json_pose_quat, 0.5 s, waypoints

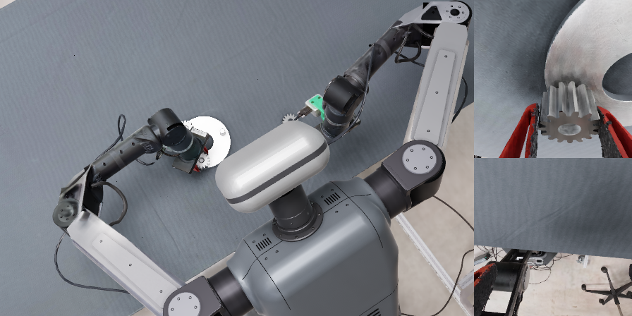R 165 -222 141, -16 7 -98, 5 -100 -7, 98. L 314 60 34, -25 -15 -96, 53 -85 0, 42. Camera 15 145 1600, 16 -10 -98, -54 -84 0
{"right": {"position": [0.165, -0.222, 0.141], "rotation": [0.035, -0.996, -0.027, 0.081], "gripper": 0.098}, "left": {"position": [0.314, 0.060, 0.034], "rotation": [0.039, 0.951, 0.270, -0.143], "gripper": 0.042}}

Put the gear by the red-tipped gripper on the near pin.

{"left": {"position": [0.314, 0.061, 0.030], "rotation": [0.039, 0.951, 0.271, -0.144], "gripper": 0.000}}
